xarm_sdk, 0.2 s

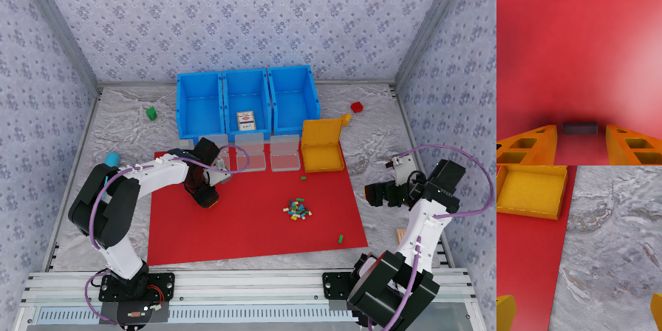R 239 -384 136, 64 16 -75, 23 -97 -1, 94. L 267 130 18, 10 -12 -99, -79 -61 -1, 35. Camera -169 -5 950, 50 0 -86, -1 -100 -1
right.set_servo_cartesian([238.8, -384.3, 135.6, -179.5, -41.5, 12.8])
right.set_gripper_position(850)
left.set_servo_cartesian([267.3, 129.9, 18.0, -179.7, -9.0, -52.1])
left.set_gripper_position(316)

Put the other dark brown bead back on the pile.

right.set_servo_cartesian([238.6, -384.2, 135.4, -179.4, -41.5, 12.7])
right.set_gripper_position(849)
left.set_servo_cartesian([266.4, 131.6, 9.2, -180.2, -7.3, -51.0])
left.set_gripper_position(227)
